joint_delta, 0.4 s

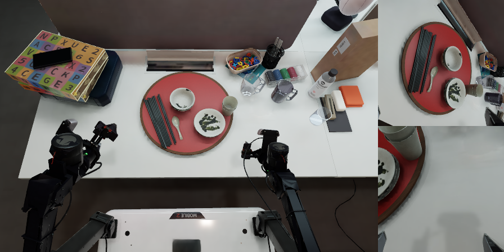R joints 2 52 36 -24 -1 9, 295 -285 152, 74 6 -67, -5 -99 -13, 83. L joints -17 60 92 -70 -4 -60, 253 235 374, 76 -18 -63, 40 -63 66, 87. Camera 3 1 1024, 39 -2 -92, -2 -100 1

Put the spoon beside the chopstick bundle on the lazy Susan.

R500500500500500500501 L510510502499525512501
